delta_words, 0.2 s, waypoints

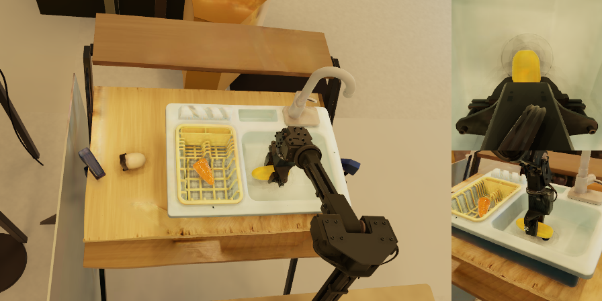R 241 749 361, 1 100 -3, 18 -3 -98, 31. Camera 770, 16 87 47, 98 -18 0

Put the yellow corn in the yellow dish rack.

R left 10 up 60 tipaway 2 close 11
